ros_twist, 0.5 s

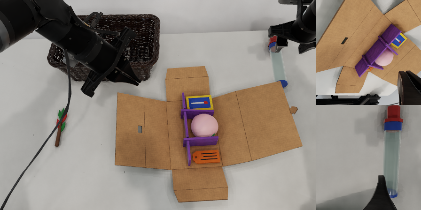R 464 -301 104, 25 -2 -97, -10 -99 0, 51. L 328 79 183, 2 -55 -84, 66 -63 42, 0. Camera 6 11 625, 50 4 -86, -1 -100 -5

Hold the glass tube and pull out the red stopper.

right_twist: {linear: {x: 0.018, y: -0.003, z: -0.065}, angular: {x: 0.00, y: 0.00, z: 0.00}}
right_gripper: {position: 0.051}
left_twist: {linear: {x: 0.000, y: 0.000, z: 0.000}, angular: {x: 0.00, y: 0.00, z: 0.00}}
left_gripper: {position: 0.000}
